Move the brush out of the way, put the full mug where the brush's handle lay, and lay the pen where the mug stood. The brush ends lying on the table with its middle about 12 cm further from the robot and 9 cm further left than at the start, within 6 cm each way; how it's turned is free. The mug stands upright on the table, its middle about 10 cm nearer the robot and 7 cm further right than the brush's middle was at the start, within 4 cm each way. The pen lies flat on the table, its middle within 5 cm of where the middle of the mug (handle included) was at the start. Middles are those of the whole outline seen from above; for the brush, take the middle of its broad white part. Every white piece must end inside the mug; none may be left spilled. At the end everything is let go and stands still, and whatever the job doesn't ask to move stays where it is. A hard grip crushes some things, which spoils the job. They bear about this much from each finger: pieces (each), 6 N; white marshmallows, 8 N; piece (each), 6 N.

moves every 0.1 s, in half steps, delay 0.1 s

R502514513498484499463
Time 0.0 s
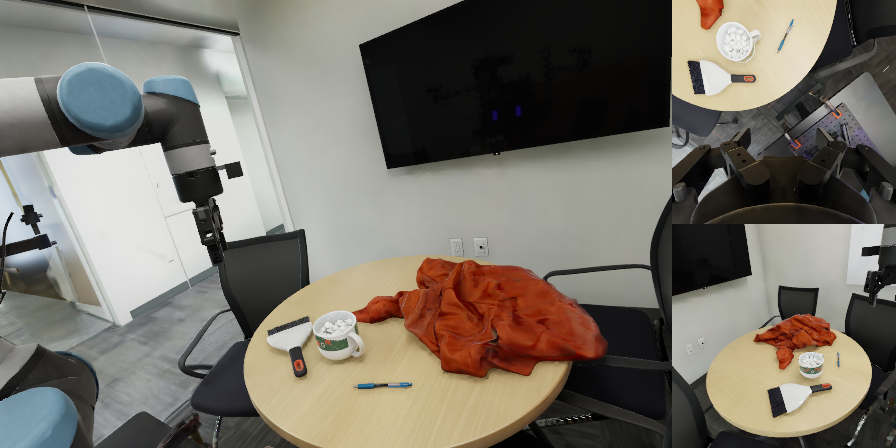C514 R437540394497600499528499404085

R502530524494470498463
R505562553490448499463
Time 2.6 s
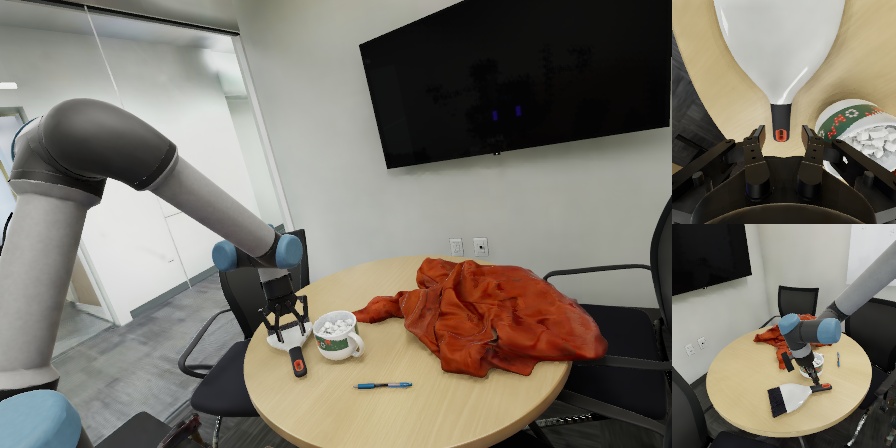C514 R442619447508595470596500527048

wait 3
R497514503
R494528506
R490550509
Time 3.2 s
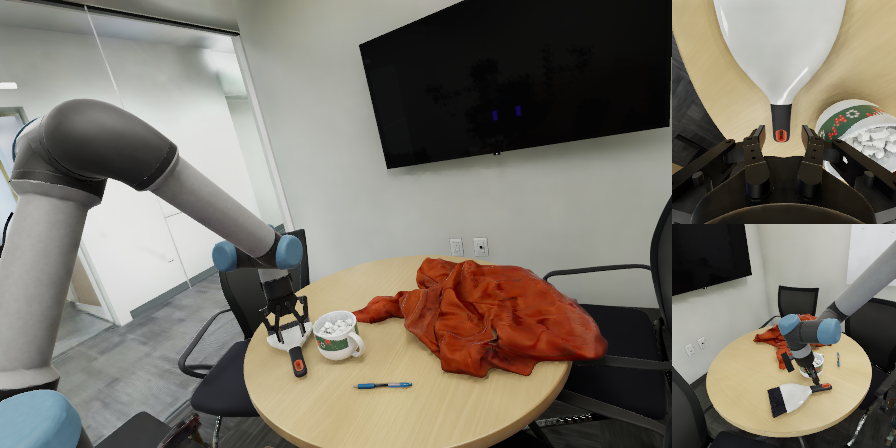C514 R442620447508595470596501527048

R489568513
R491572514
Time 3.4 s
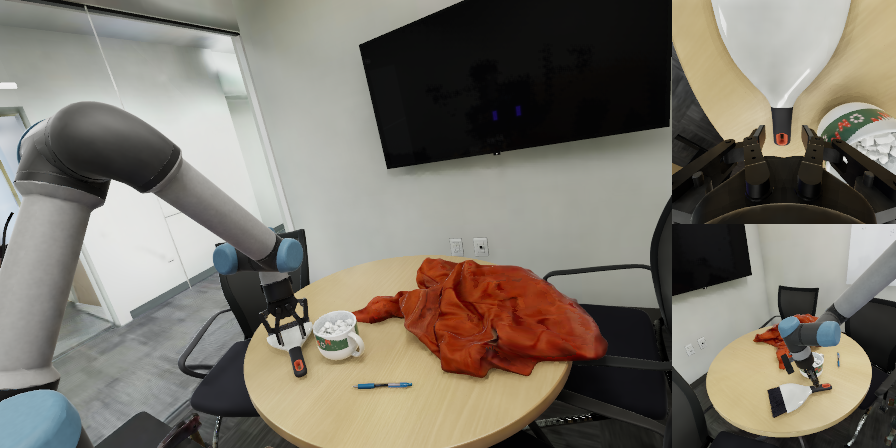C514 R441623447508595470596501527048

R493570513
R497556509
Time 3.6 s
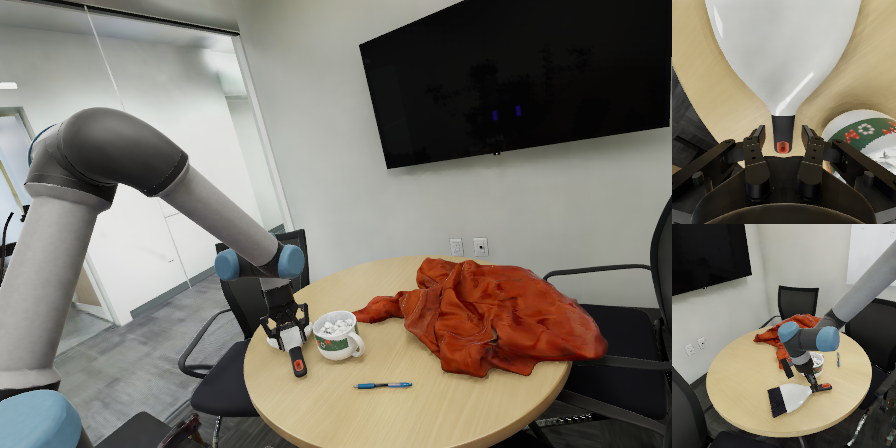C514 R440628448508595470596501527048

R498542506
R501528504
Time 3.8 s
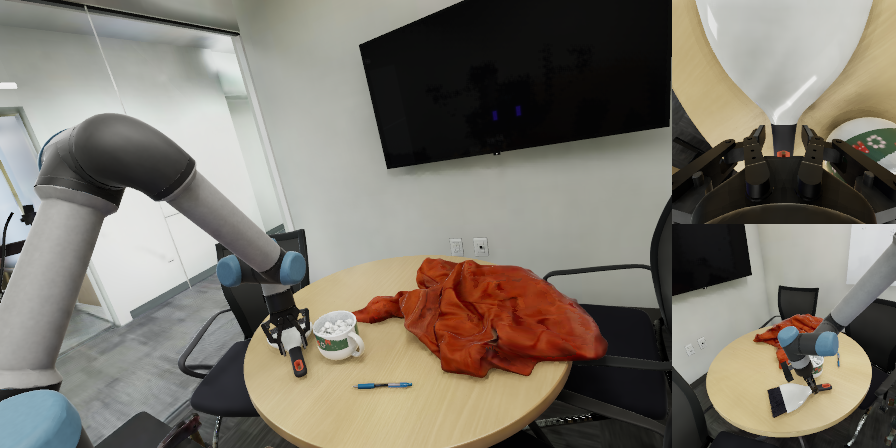C514 R440632448508595470596501527048

R501516504
R501508504501500498460
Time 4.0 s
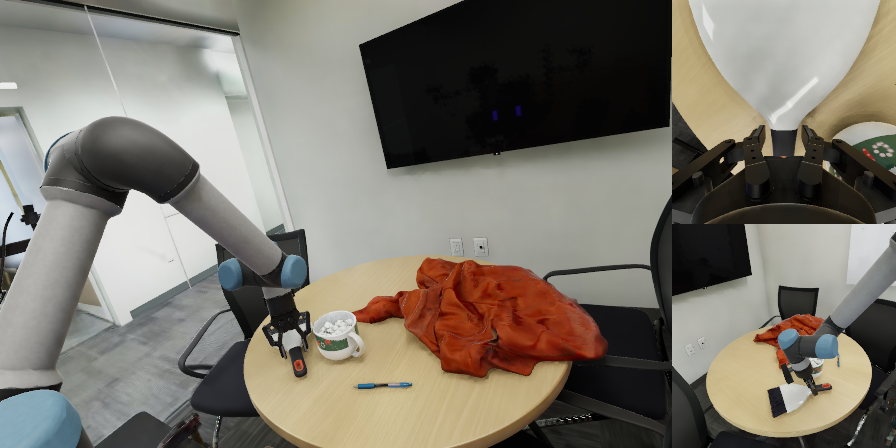C514 R440633448508595470596501527048

R501504504501500498460
R501502504501500498460
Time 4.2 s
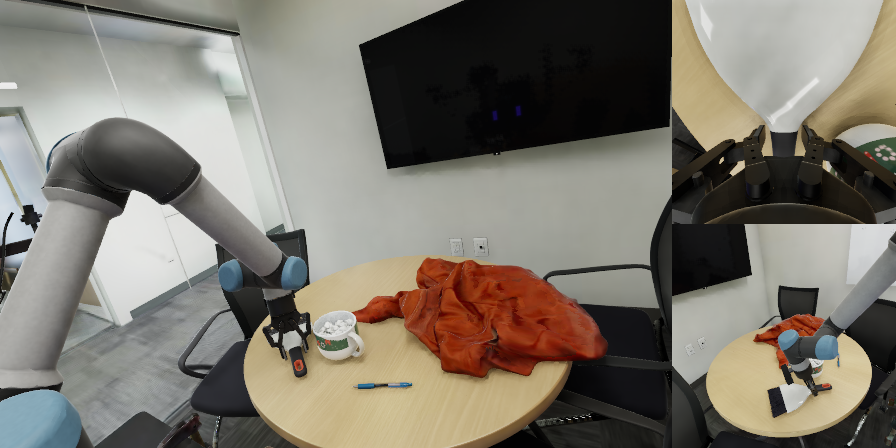C514 R440634449508595470596501527048

hold
R501500503500500500465
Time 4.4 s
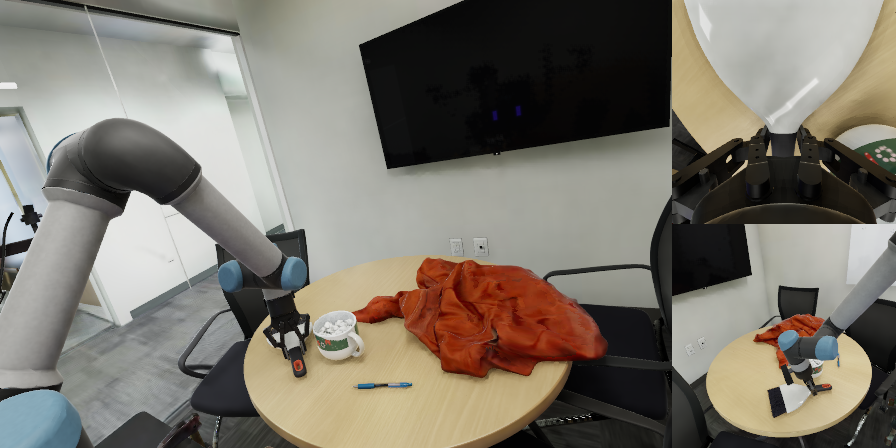C514 R440634449508595470596500527035

R500500500500500500465
R500502500500500500465
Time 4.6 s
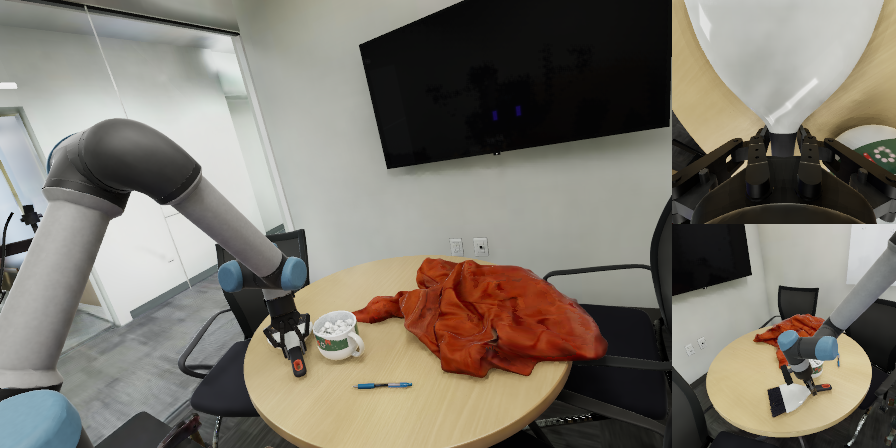C514 R440634449509595470596500527035

hold
R500490500
R501478498
R500458506
R500436513
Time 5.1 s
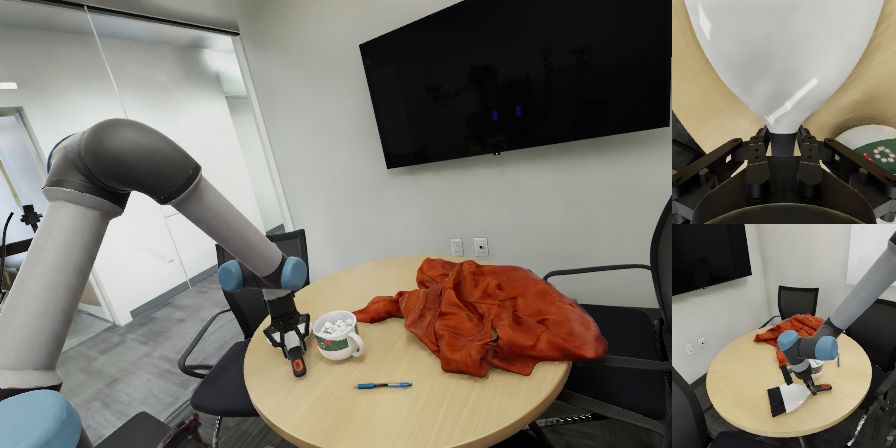C514 R440633449508595470596500527035

R501440528
R501448539
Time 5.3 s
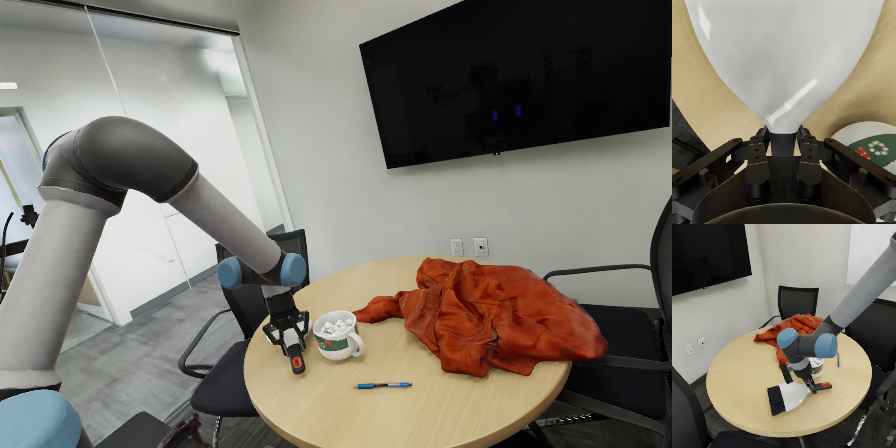C514 R440631449508595470596500527035

R501464534
R501476526
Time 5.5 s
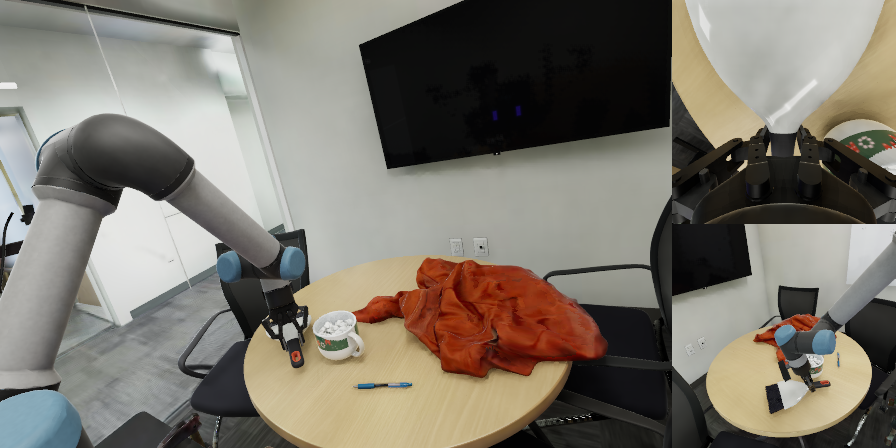C514 R440627452508595470596500527035

R500482517
R501488509
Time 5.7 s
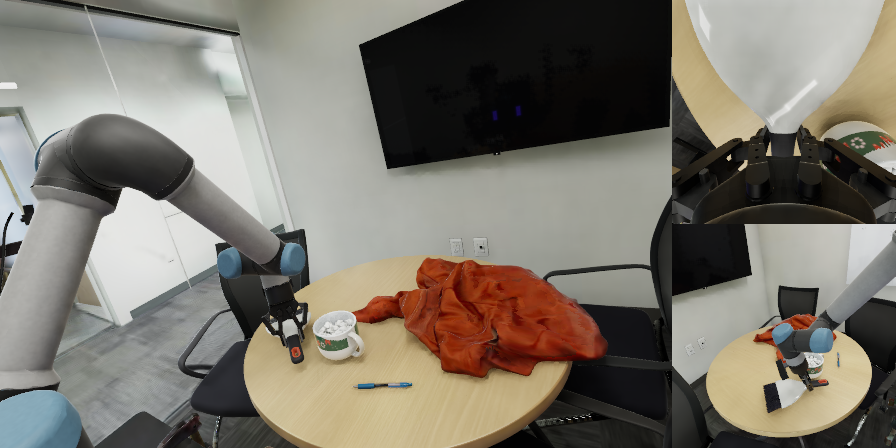C514 R440626453509595470596500527035

R501492504
R500494500
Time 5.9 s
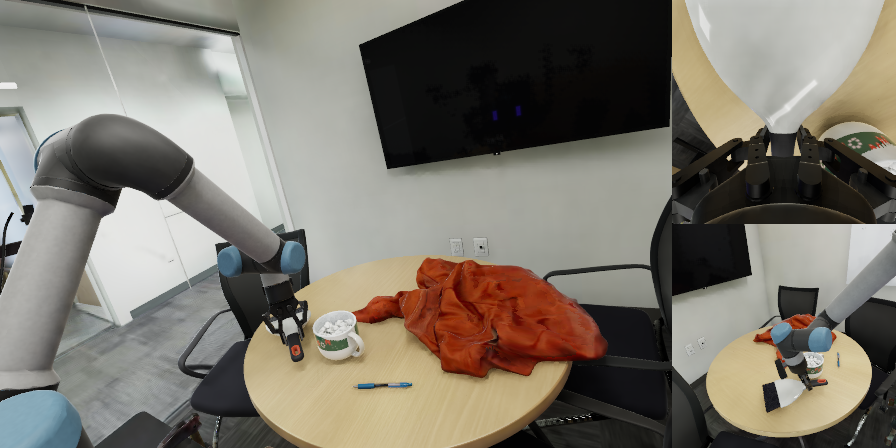C514 R440626454508595470596500527035

hold
hold
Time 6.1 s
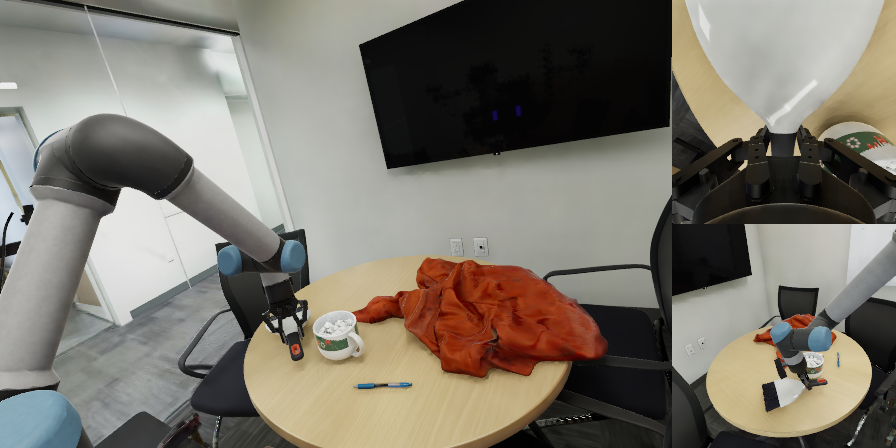C514 R440625454508595470596500527035

hold
hold
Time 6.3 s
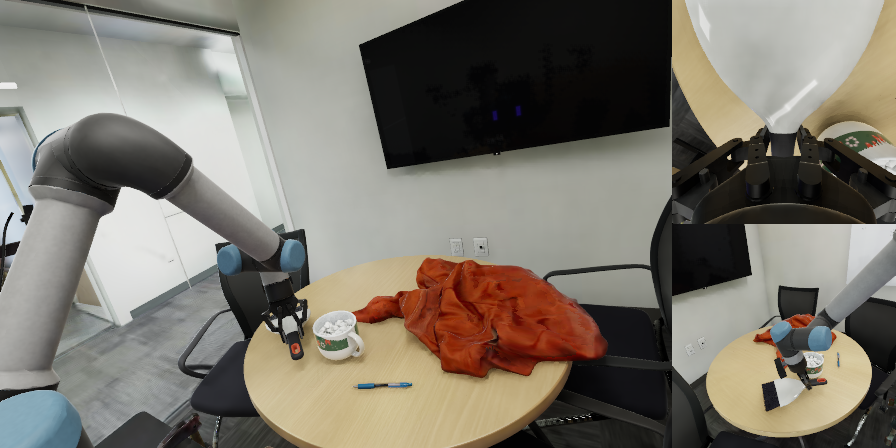C514 R440625454509595470596500527035

hold
hold
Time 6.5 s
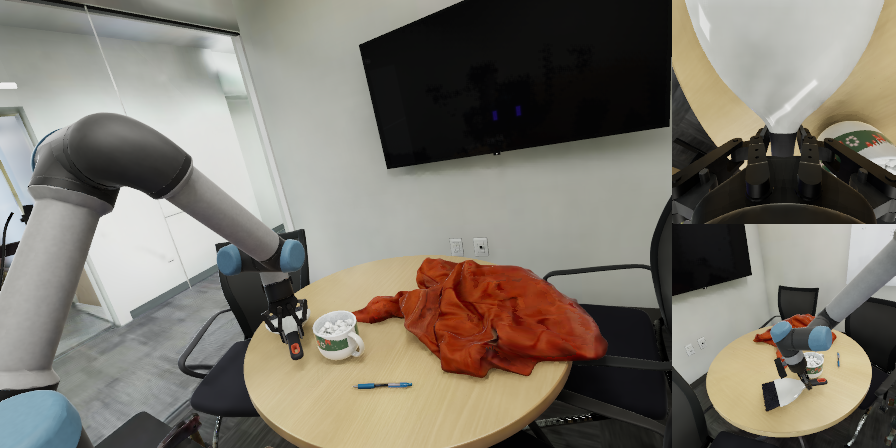C514 R440625454509595470596500527035

hold
hold
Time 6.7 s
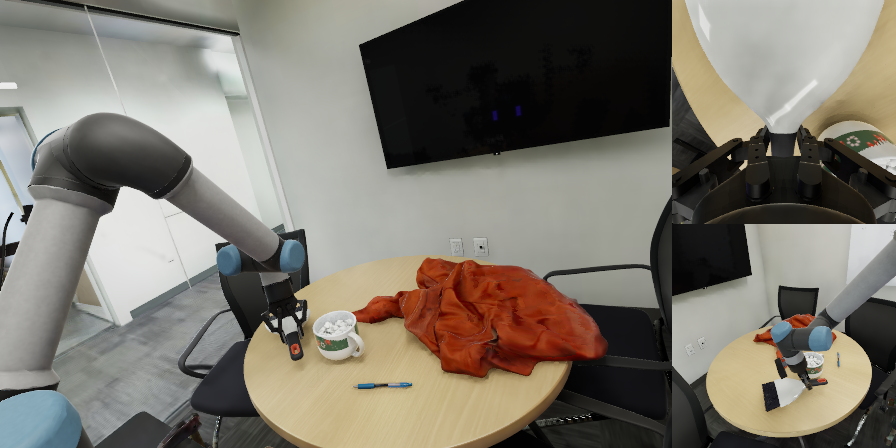C514 R440625454509595470596500527035

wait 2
R501500522
R501500540
R500502583
R499504618
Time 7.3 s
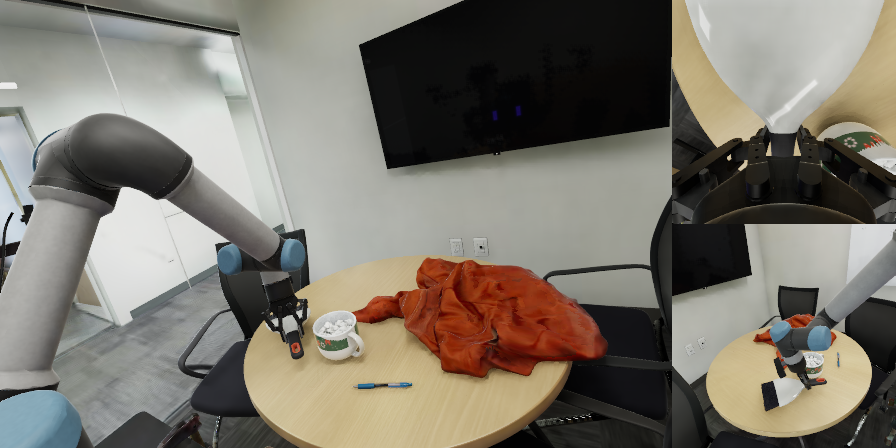C514 R441625457509595471596500527035

R498504644
R497506658
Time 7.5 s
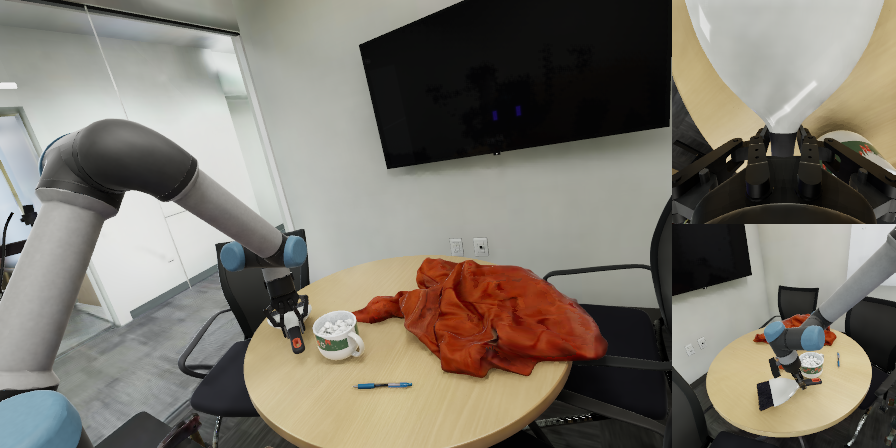C514 R441625462509595471596499527035

R496518649
R496530637
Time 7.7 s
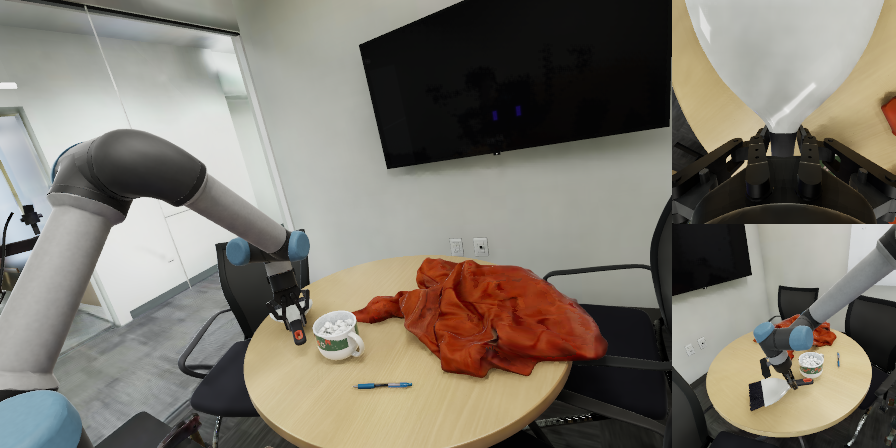C514 R441625474509595471596499527034

R496546601
R494556570
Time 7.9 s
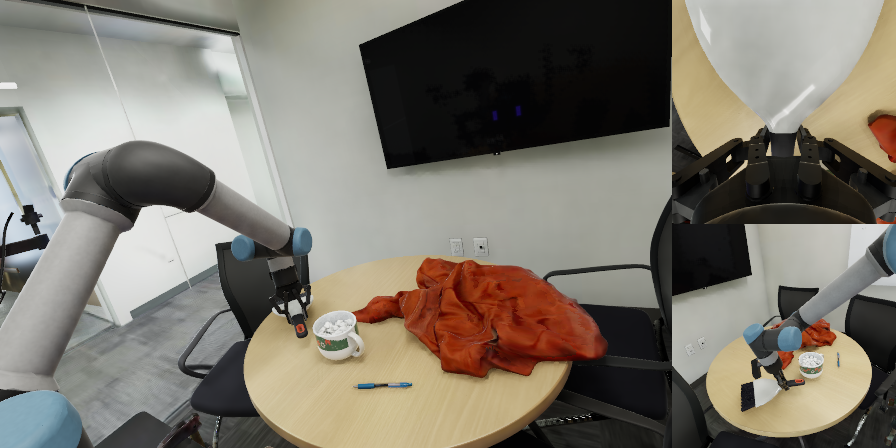C514 R441626480509595471596499527034

R494554540
R495548521
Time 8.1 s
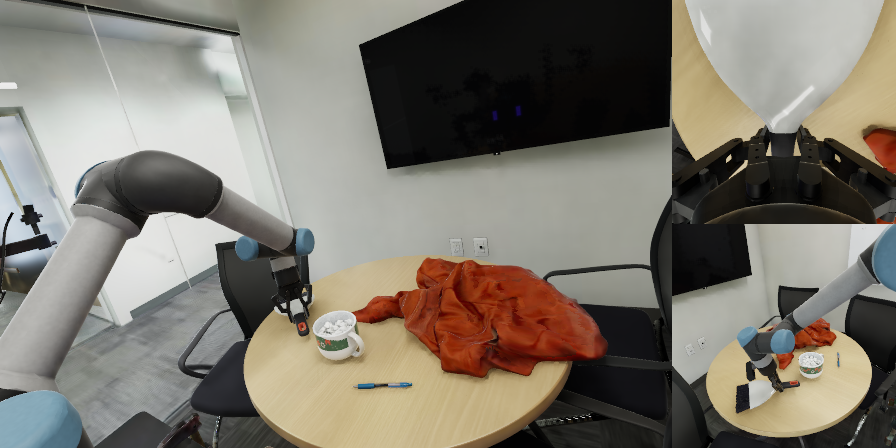C514 R441629485509595471596499527034

R494536511
R495524507
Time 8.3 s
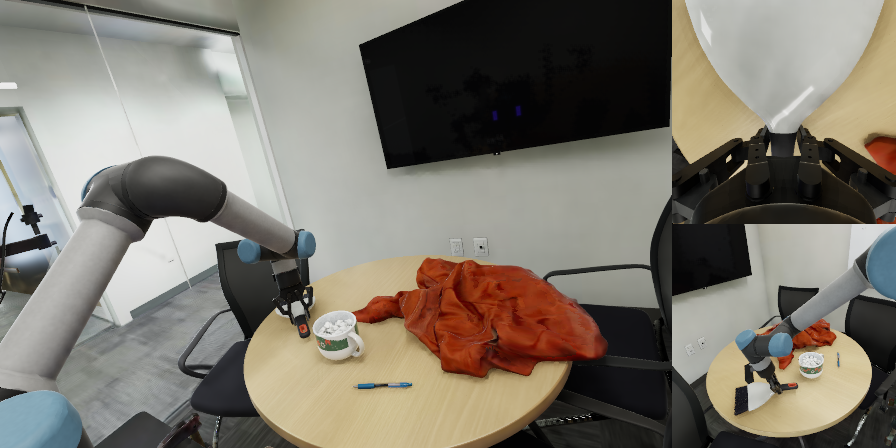C514 R441632486509595471596500527034

R496516505499500502524
R497512503499500502524
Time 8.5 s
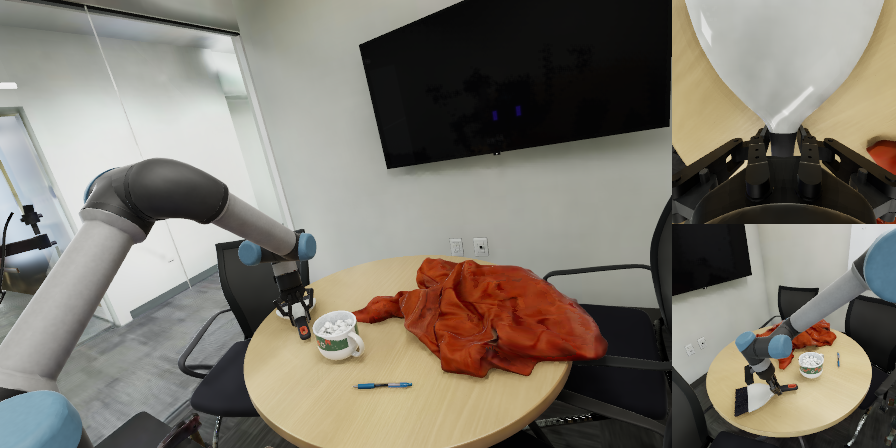C514 R441633487509595471596500527034

R497510503499500502524
R497508501500500500524
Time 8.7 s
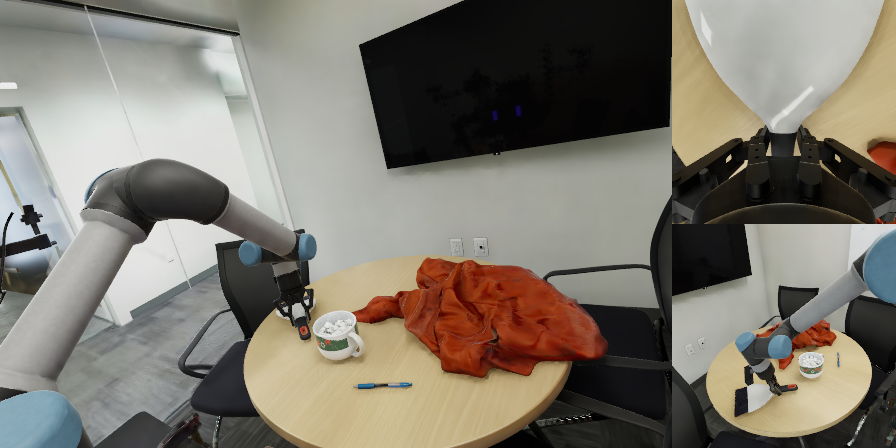C514 R441633487508595471596500527040

R497508501498500499518
R498506499
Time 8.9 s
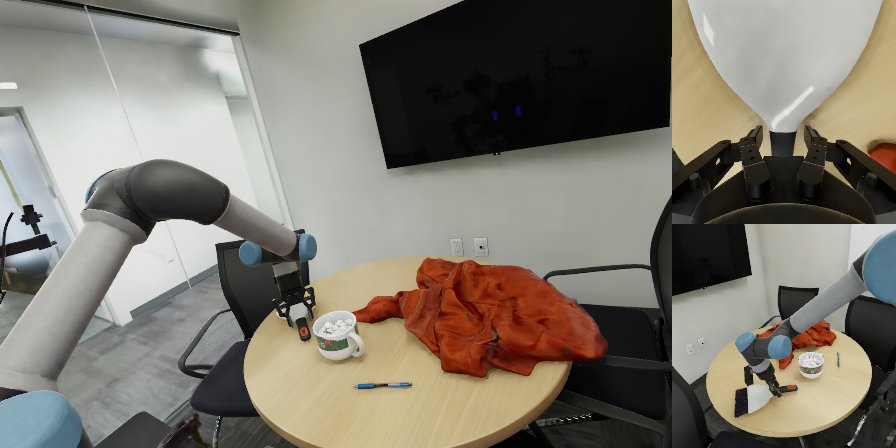C514 R441633487508595471596500527056

hold
hold
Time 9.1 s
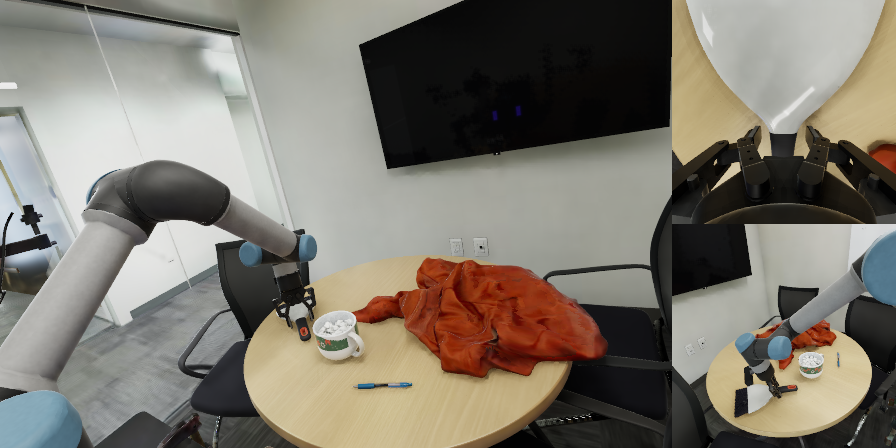C514 R440634487508595470596500527058

hold
hold
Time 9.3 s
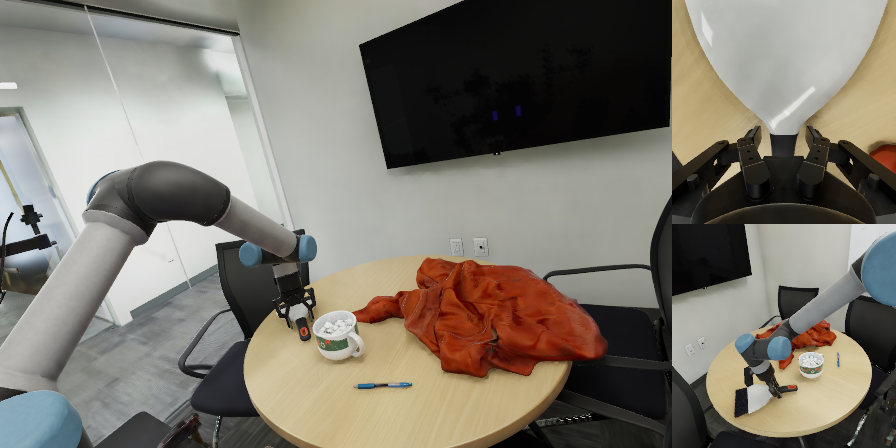C514 R440634487509595470596500527058

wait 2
R500476500
R500452500
R504404495502498501500
R510360491
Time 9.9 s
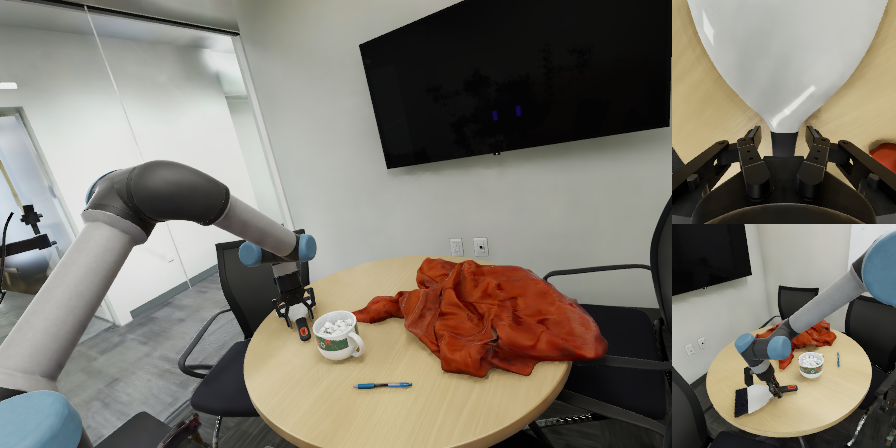C514 R440632487508595469596500527058

R541344455512490508481
R570344421519482513481
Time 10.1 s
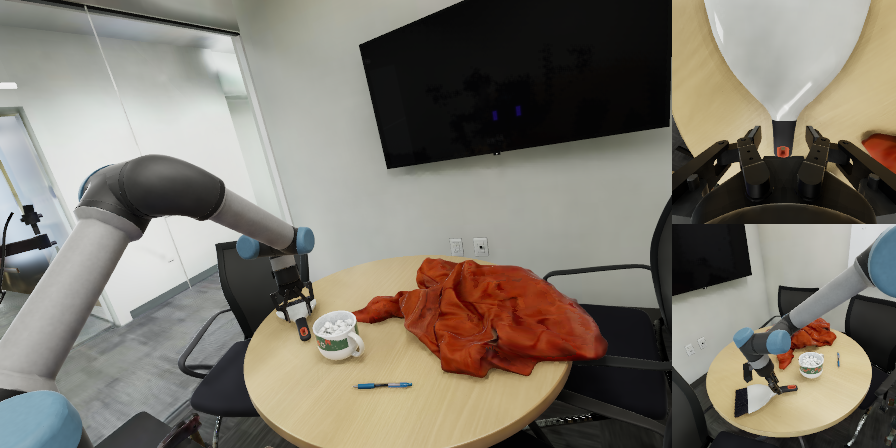C514 R441626486508595470596500528058

R603382382529472521481
R626420354538464526490
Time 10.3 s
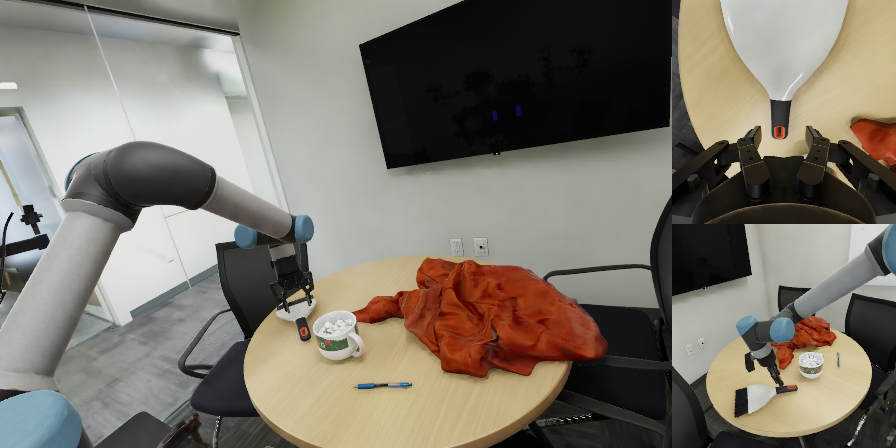C514 R444616482507596473595502531051

R641452335546456527494
R647474325551452529500
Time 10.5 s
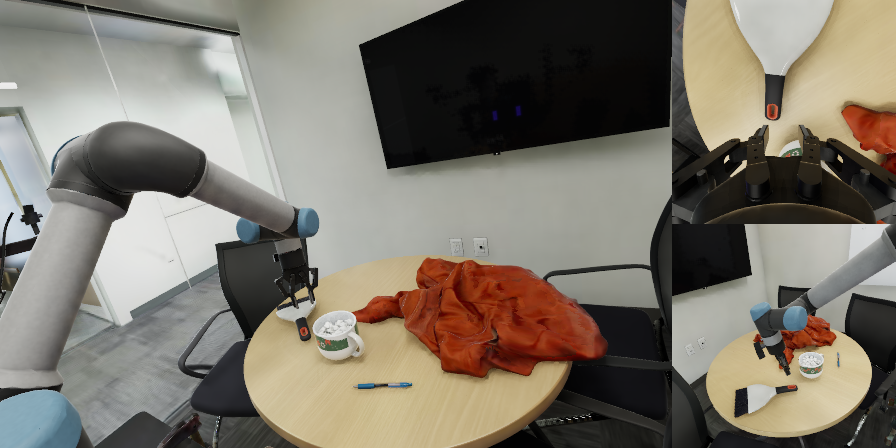C514 R452611474503598480593505537039

R650484320555450526500
R651490318557452524500
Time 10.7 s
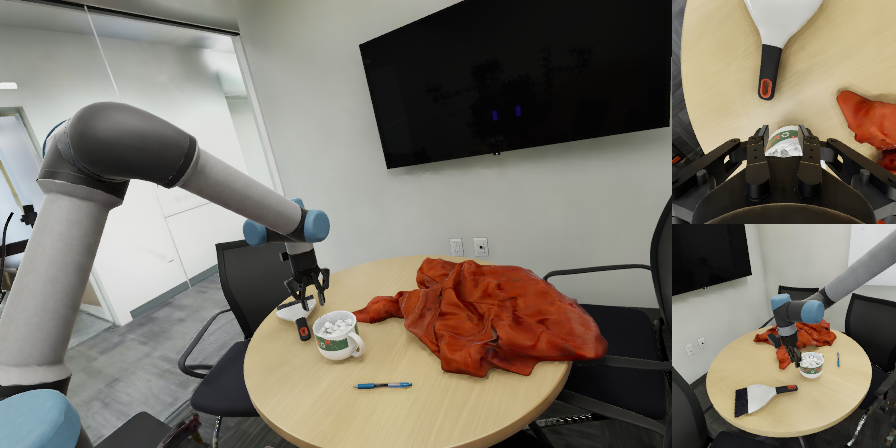C514 R463610461497600492587507549039

R647492325557456520500
R640492331553460517500
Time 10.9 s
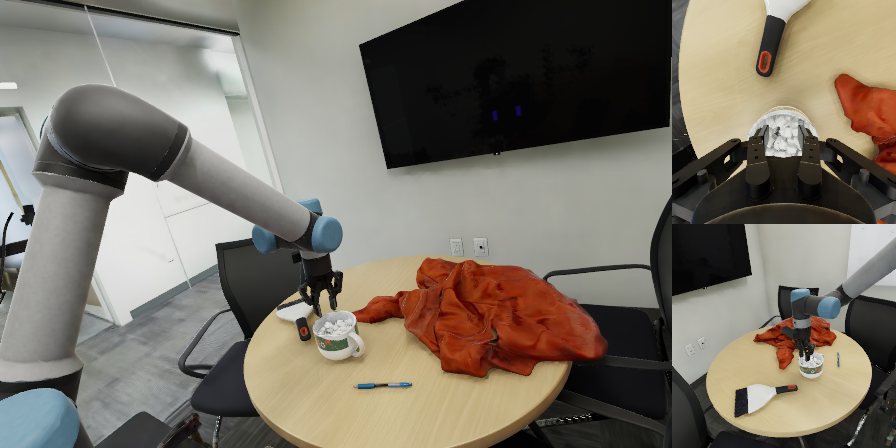C514 R472610450491600503581505558039

R618492359543470511500
R596492385532478507500
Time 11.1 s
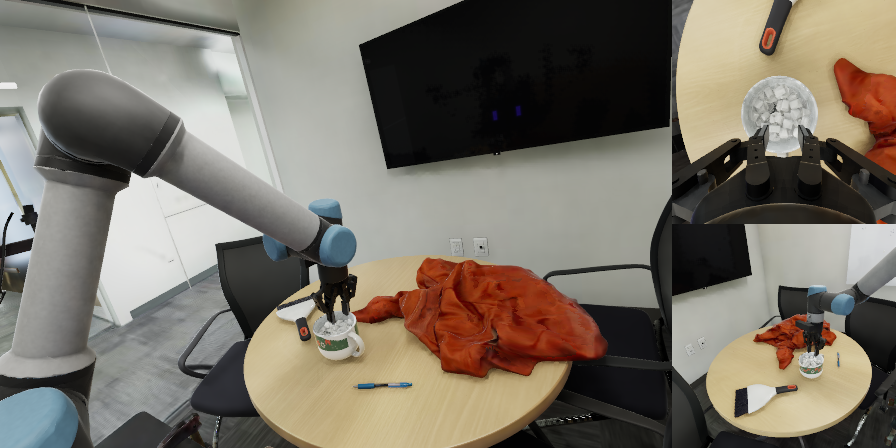C514 R478610443488599510577503564039

R565492423520486503500
R540494453513492500500
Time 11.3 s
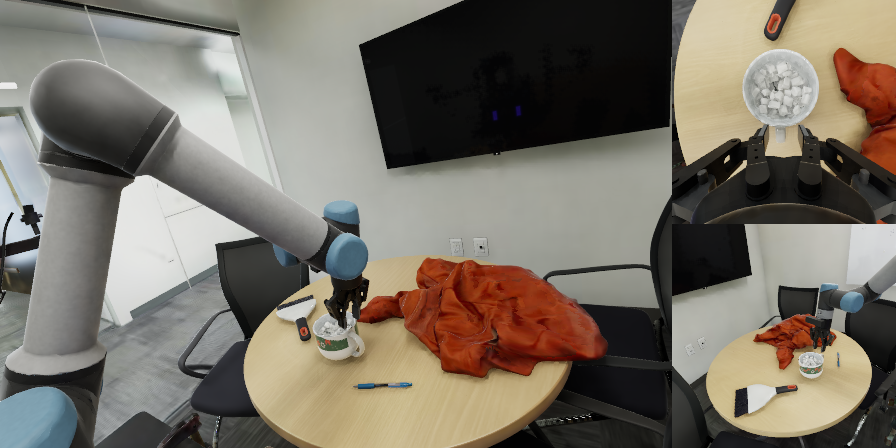C514 R486610434485597518573499568039

R521494476508496501500
R511494487
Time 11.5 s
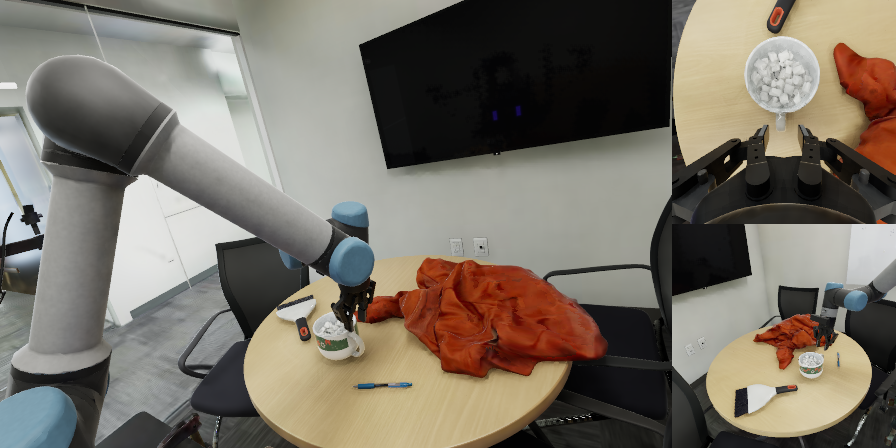C514 R487609432484597519572498569039

R506494494
R503494497
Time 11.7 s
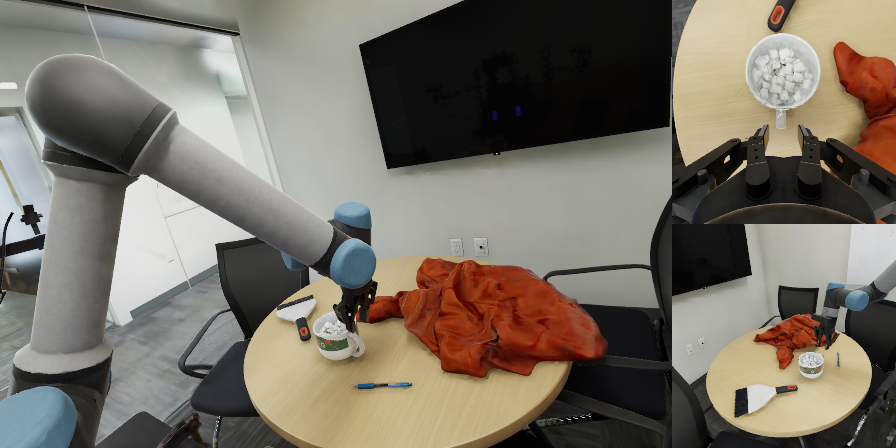C514 R488610431484597520572498570039

R501494498
R500496500
